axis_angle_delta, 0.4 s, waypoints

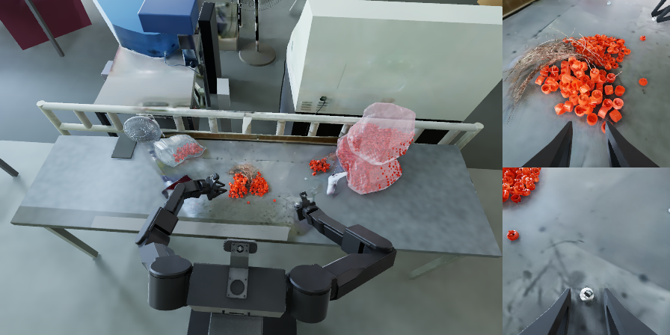R 491 -246 13, 67 38 -64, 49 -87 0, 32. L 537 134 56, 36 -78 -51, -90 -43 2, 31. Camera -156 -38 1316, 55 3 -84, 7 -100 1

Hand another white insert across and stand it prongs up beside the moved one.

right position: 0.0 0.1 0.0; rotation: -0.11 0.95 0.30 0.4; gripper: 0.0
left position: -0.1 0.3 -0.1; rotation: 0.54 0.35 0.77 0.3; gripper: 3.2
